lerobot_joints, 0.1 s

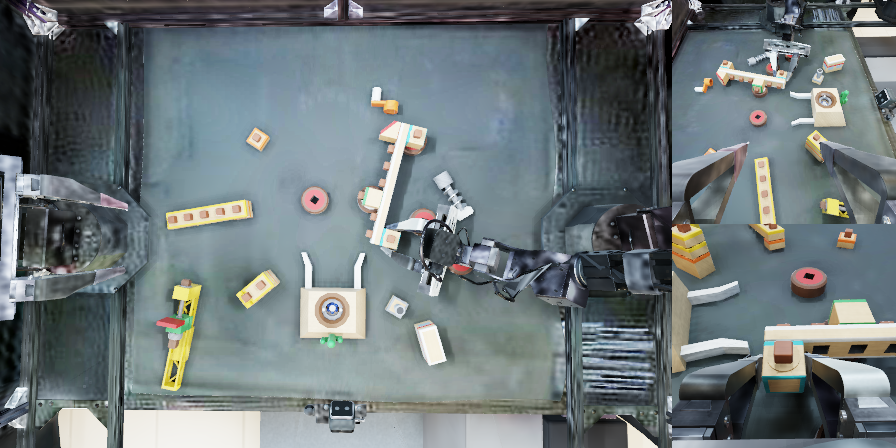R joints 11 8 61 35 -43 -13, 0 -90 44, 21 84 -50, 97 -25 -1, 31. L joints -1 -61 40 1 58 -1, 0 252 307, -1 -78 -62, -100 2 0, 60. Camera -1 1 700, 4 2 -100, 1 -100 -2
{"right_j1.pos": 11.2, "right_j2.pos": 8.2, "right_j3.pos": 60.7, "right_j4.pos": 34.7, "right_j5.pos": -42.9, "right_j6.pos": -12.7, "right_grip.pos": 50, "left_j1.pos": -0.9, "left_j2.pos": -60.5, "left_j3.pos": 40.4, "left_j4.pos": 0.7, "left_j5.pos": 58.2, "left_j6.pos": -0.8, "left_grip.pos": 99}

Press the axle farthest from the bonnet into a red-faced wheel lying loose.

{"right_j1.pos": 11.4, "right_j2.pos": 3.8, "right_j3.pos": 60.9, "right_j4.pos": 38.3, "right_j5.pos": -39.5, "right_j6.pos": -17.2, "right_grip.pos": 1, "left_j1.pos": -0.9, "left_j2.pos": -60.5, "left_j3.pos": 40.4, "left_j4.pos": 0.7, "left_j5.pos": 58.2, "left_j6.pos": -0.8, "left_grip.pos": 100}
